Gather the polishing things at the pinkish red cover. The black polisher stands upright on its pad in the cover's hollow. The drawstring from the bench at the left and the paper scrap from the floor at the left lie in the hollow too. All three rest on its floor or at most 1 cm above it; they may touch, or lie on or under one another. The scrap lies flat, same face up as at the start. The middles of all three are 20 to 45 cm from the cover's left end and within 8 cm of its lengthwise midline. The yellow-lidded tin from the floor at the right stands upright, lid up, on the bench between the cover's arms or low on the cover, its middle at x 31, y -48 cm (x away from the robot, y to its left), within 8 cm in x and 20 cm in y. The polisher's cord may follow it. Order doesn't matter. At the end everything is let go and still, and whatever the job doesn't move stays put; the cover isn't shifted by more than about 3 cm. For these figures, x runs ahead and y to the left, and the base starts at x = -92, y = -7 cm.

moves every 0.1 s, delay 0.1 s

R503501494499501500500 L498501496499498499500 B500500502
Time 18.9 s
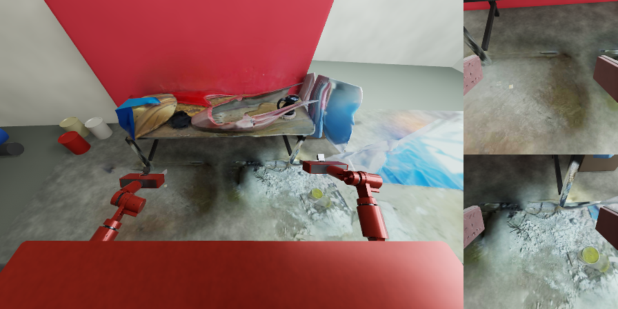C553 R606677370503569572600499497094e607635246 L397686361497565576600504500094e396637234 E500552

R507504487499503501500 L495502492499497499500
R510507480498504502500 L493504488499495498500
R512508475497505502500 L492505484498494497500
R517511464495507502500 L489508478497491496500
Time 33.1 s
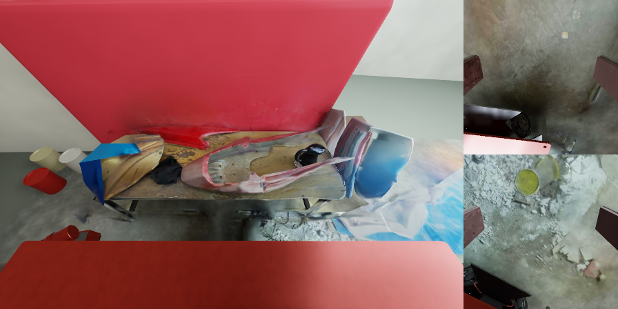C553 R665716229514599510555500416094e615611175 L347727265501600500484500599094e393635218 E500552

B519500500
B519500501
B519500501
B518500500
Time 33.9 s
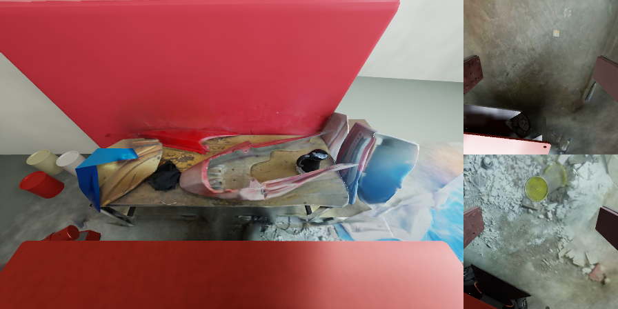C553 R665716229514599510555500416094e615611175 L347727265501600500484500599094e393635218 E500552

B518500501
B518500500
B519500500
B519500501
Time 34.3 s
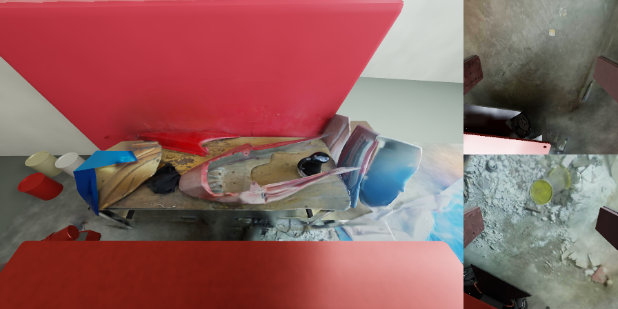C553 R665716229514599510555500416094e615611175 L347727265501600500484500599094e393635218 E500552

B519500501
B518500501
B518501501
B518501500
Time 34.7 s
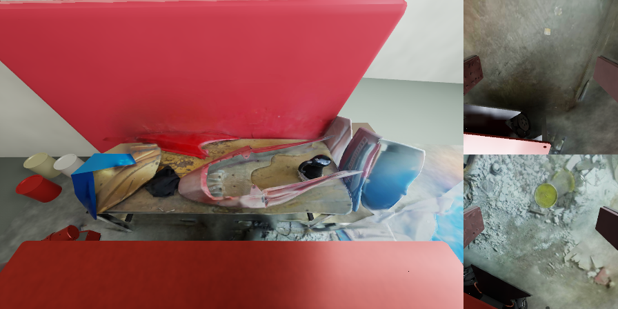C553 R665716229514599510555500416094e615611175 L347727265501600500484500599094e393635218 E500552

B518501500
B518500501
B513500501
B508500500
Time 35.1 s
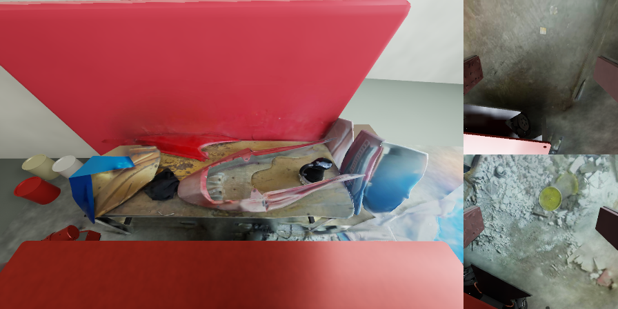C553 R665716229514599510555500416094e615611174 L347727265501600500484500599094e393635218 E500552

hold
hold
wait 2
R500505500 L500504500
R500509499 L500509500
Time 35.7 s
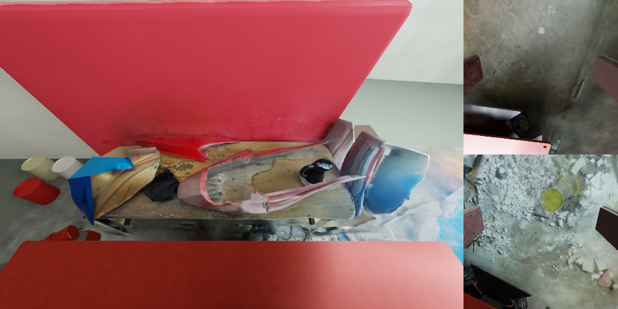C553 R666717228514599510554500416094e615612175 L347727265501600500483500599094e393635219 E500552

R501517498 L500521500500500500492
R501524497 L500531500500499500492
R500534496 L500543501500499500487
R501542495 L500551502500500501489
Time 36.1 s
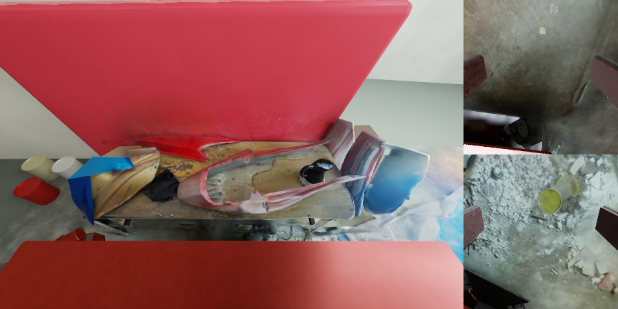C553 R667727226515598509555500416094e615615180 L347741264501600500482501598081e390635224 E500552

R501547494 L500555501500500501486
R502551494 L499558501500500500489
R501552494 L498558502500500500487
R502551494 L504547512503500500490
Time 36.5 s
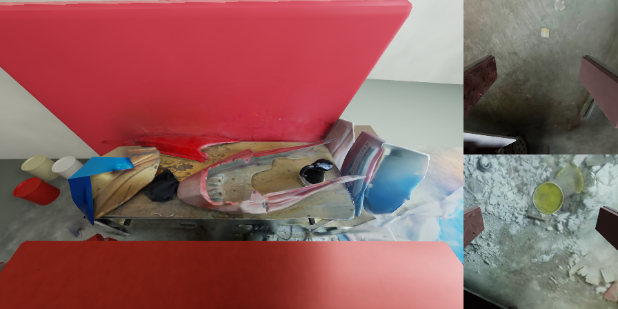C553 R667749223514599509555500416094e616623190 L348766264501600500483500599062e382634241 E500552

R502531499 L496533505501499500500
R501532498 L492530500500499503492e482521499
R501525495 L495528497500500502493e483522495
R500508500 L499518497499500498500e483515498
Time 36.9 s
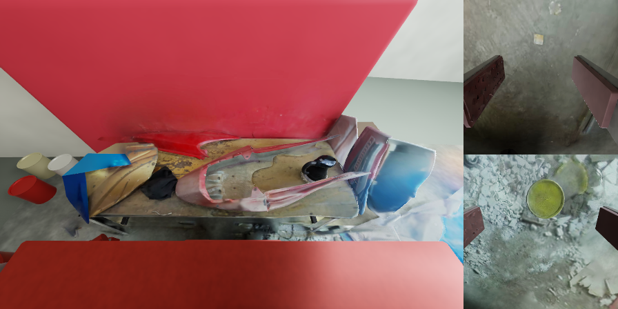C553 R668751223515598510553501415094e618624193 L347768266498600501483499599055e375629249 E500552

R501525495 L498525496500500503500
R500525496 L498525500500500501500
R500509499 L500516502499501496500e486517500
R501526496 L497525500501500502500
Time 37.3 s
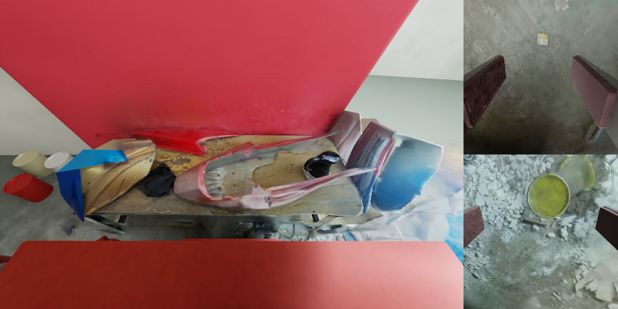C553 R668749222515598510554501416094e617623192 L346767266499600501482499598055e372629249 E500552

R500525495 L498526500500499501500
R500508501 L499516501498500496500
R501525497 L497525501501500502500
R500525495 L498526501501500502500
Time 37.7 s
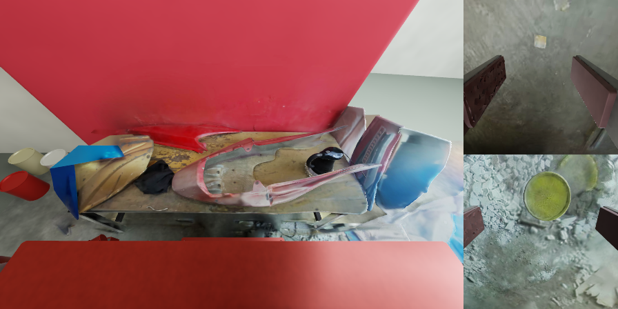C553 R669749220515598510554500416094e617622189 L345768265497600501482498598055e370628250 E500552

R500509501 L501517501498501496500
R502522498 L497523501501500502500
R500523496 L497524501501499501500
R499508499 L499514503499500496500
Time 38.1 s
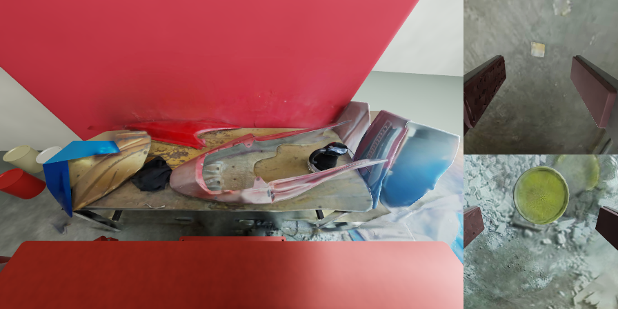C553 R668747219515598510554501416094e617621189 L345767265498600500482499598055e370628250 E500552

R501522498 L497523501501500502500
R500522496 L497524500500500501500
R499508499 L500514503499500496500
R501513497 L495517502500500500500
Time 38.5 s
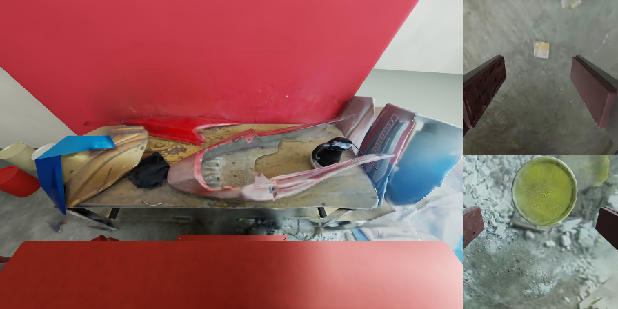C553 R668744219515598510554500416094e617620186 L343765267499600501482499598055e370628250 E500552

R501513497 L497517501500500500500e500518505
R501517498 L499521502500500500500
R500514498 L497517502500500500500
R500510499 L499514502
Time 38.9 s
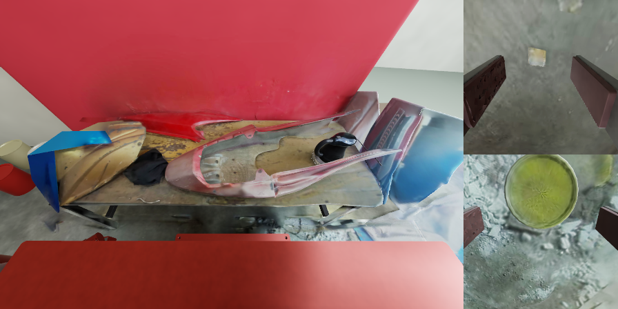C553 R669742218515598510554500416094e617618184 L343765267499600500482499598055e369626251 E500552

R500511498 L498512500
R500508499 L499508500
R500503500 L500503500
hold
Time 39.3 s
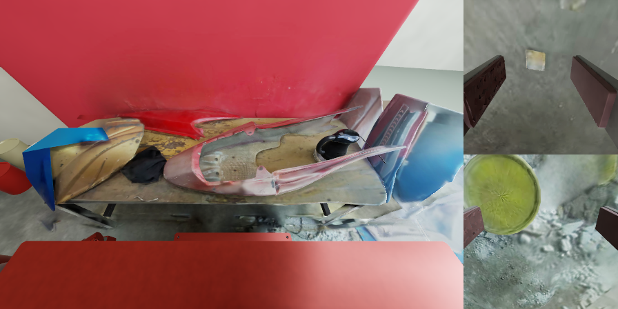C553 R669741218515598510555500416094e616618183 L342765266499600500482500598055e368627251 E500552

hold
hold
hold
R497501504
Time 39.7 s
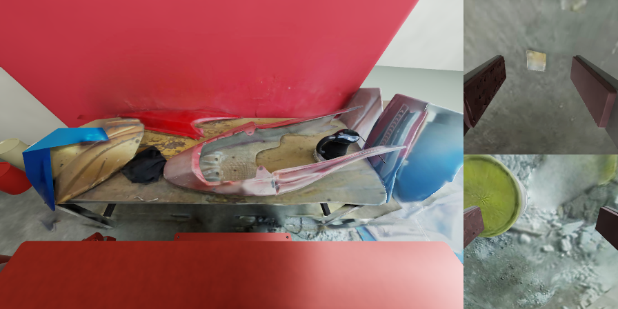C553 R669741218515598510555500416094e616618183 L342765266499600500482500598055e368627251 E500552

R494501507
R487503514
R480505520
R478505522
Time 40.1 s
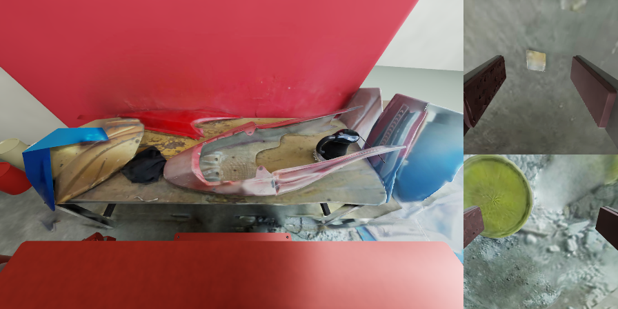C553 R664742223515598510554500416094e614620184 L342765266499600500482500598055e368627251 E500552

R479505523
R485503517
R490502510
R496502504
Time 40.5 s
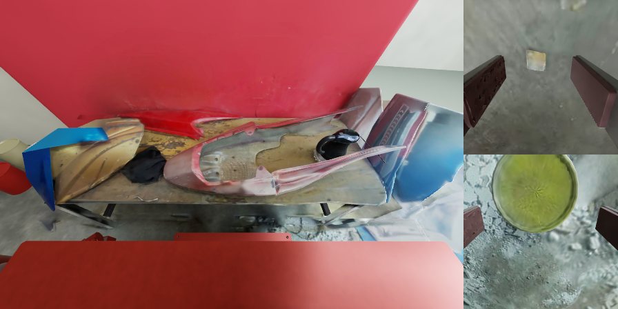C553 R658743230515598510554500416094e610622186 L342765266499600500482500598055e368627251 E500552

hold
hold
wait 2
R499505500 L501503500500500500495
R498509499 L502506500500500500495
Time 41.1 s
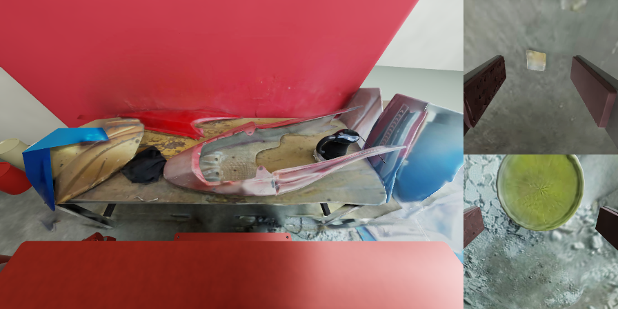C553 R657743230515598510554500416094e609623187 L342765266499600500482500598052e368628251 E500552

R498517499 L503512500
R498523499 L504516500
R499524500 L505519500
R500523500 L505520500500501500500
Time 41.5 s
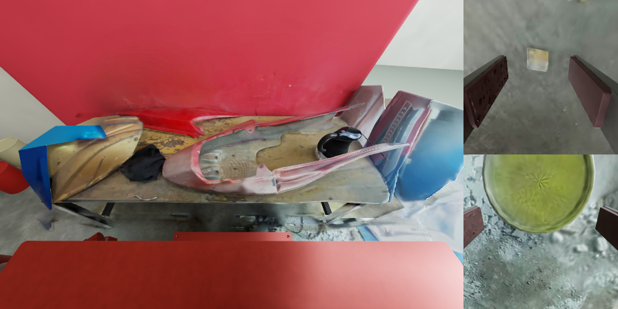C553 R656746230515598510554500416094e609623188 L344766266499600500482500598051e369627251 E500552

R501523501 L504519500
R503521502 L503518500
R507516505 L501515500
R509512506 L500513500
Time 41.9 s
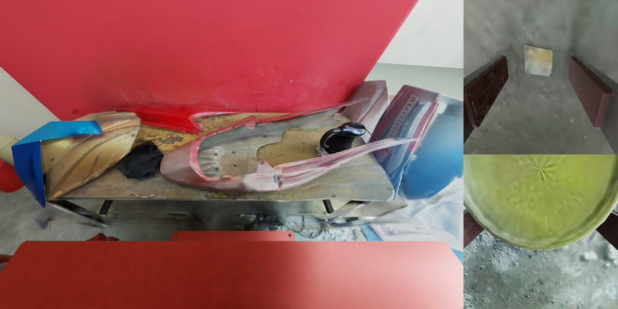C553 R657748230515598510554500416094e610624190 L345766266499600500483500599051e370627251 E500552

R510508507 L500509500
R510505507 L500506500
R509503506 L500505500
R508502506 L500505500
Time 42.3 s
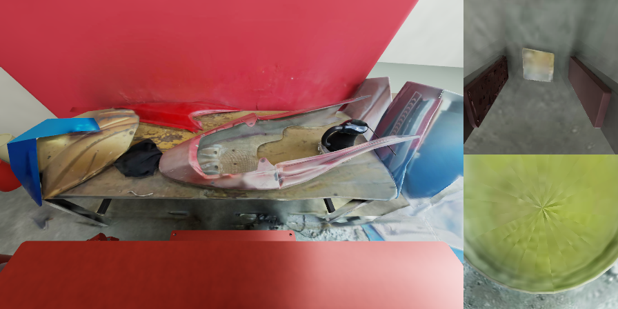C553 R661748233515598510554500416094e613625192 L345766266499600500483500599051e370628251 E500552

R504502503 L500503500
R501501501
hold
hold
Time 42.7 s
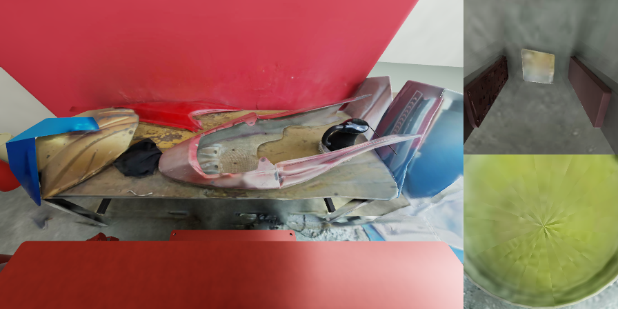C553 R662748234515598510555500416094e614625193 L345766266500600500483500599051e370628251 E500552

hold
R501501500500500499481 L500501500500500500471
R501501500500500499481 L500501500500500500471
R500501500500500500485 L500501500500500500485
R500501500500500500485 L500500500500501500495
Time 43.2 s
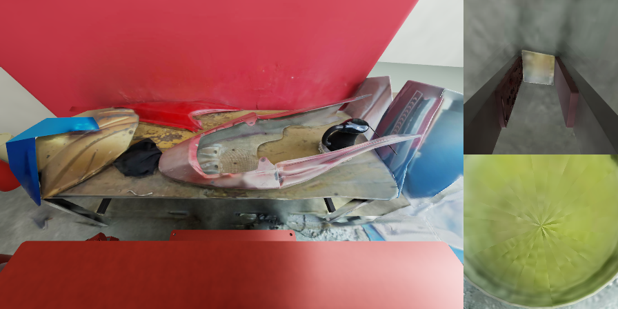C553 R662748234515598509554500416091e614625193 L345766266499600500483500599025e370628251 E500552

R500501500500500500485
hold
L500500499500500501507
hold
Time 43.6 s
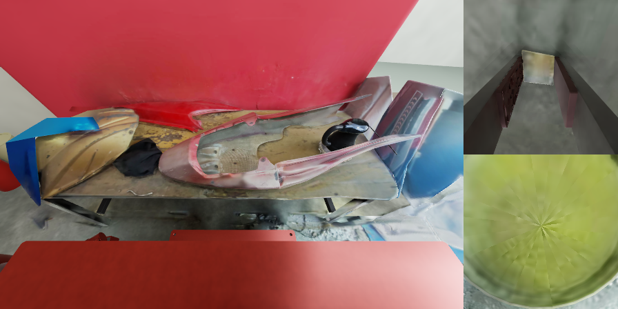C553 R662748234515598510554500416091e614625193 L345766266499600500483500599025e370628251 E500552

hold
hold
hold
R501495502500499500490 L499494500
R501491504 L498489501
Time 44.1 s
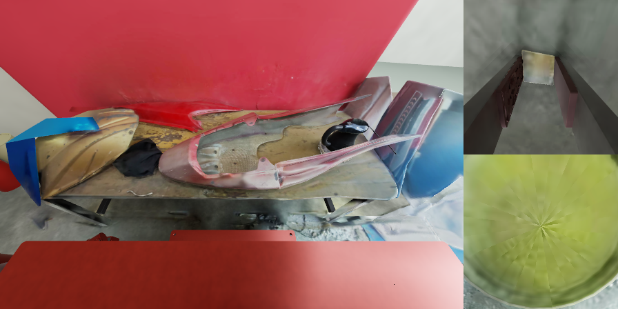C553 R662748234515598510554500416091e614625193 L345766266499600500483500599025e369627251 E500552

R501481509500496500490 L490484505
R502484508500496500490 L497481502
R503482509500496500490 L499471501e446478438
R504466517500492500490 L501452497499505499500e438465436
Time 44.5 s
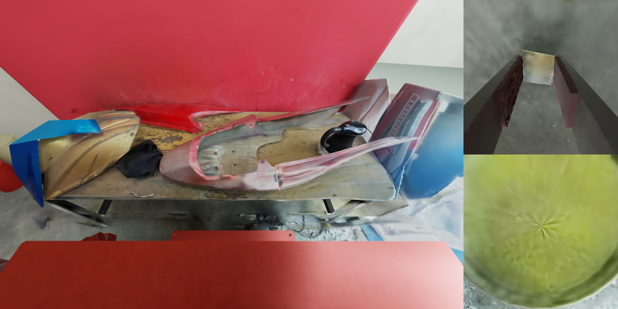C553 R662744237514599510560500420091e616624192 L343762270499600501481498598025e360622243 E500552

R506454522500489500490 L493437495499508500500e440455450
R506450524500489500490 L487433499499513501500e448451469
R505449525500489500490 L488437500499516501500
R505449525499488500490 L490439501499520501500
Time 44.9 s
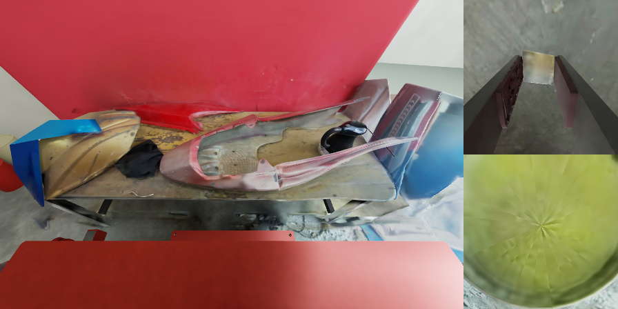C553 R664723249512598513572500431091e622619188 L340735270500600501498499600025e339604229 E500552

R507448526499487500490 L490438500499524501500
R505449525500488500490 L491438501499526501500
R505448525500488500490 L491438500499527501500
R503447525500488500490 L490438501499528501500
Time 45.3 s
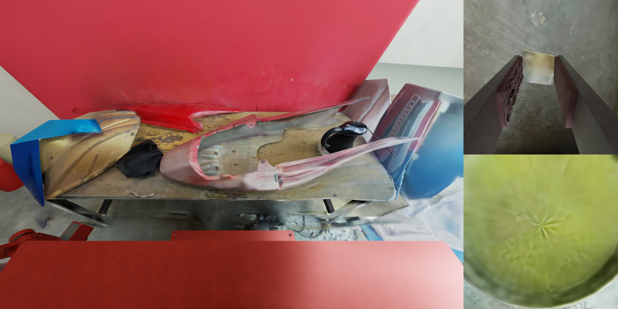C553 R666701259509599514584500445091e632613188 L335708272497600502534499594025e327581228 E500552

R502446526501488499490 L498440497497530500500
R499447523500488500490 L493432494497529500500e508499433
R498446523500488500490 L492428496498530500500e510499444
R496446522500489499490 L494434504500527499500
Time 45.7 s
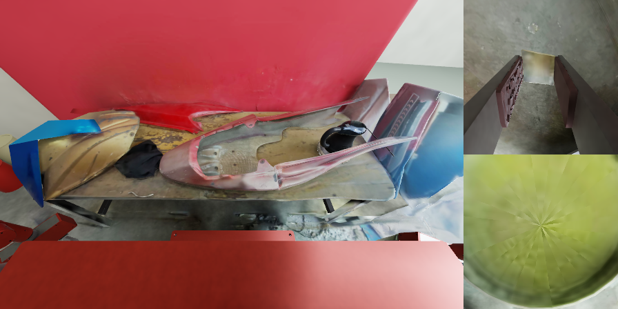C553 R665675271506599516593500463091e646606194 L333678273498600500574501567025e327571216 E500552

R494446522500489500490 L496439503499526499500
R492445522500488500490 L501438507500525500500
R491446520500488500490 L505439511500525500500
R489446519500488500490 L514443516500524500500
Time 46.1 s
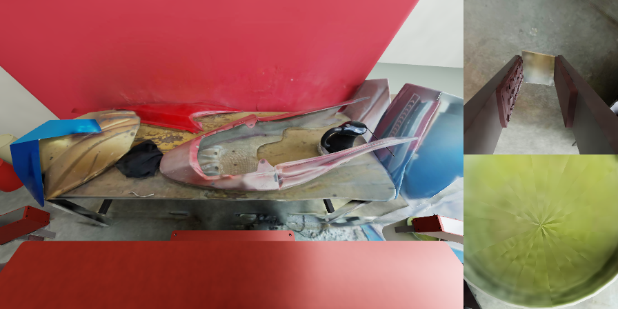C553 R662655278504599516598500478091e657599203 L333655276499600500592501538025e328568211 E500552

R487445518500489499490 L521446520500522500500
R486444518501489499490 L532455521499520500500
R485445518501488500490 L537458527500517500500
R485446517500488500490 L544468528499515500500
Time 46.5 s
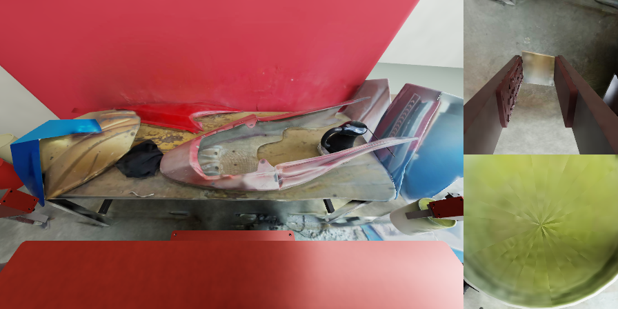C553 R656632286501599517600500495091e668581214 L345634286499600501600501510025e326563224 E500552

R486445516500488499490 L547474531500513500500
R486444516500489499490 L549477532500512500500
R487442516500490499490e499387503 L550479532500511500500
R488445517499489498490e490430518 L550479534500511500500
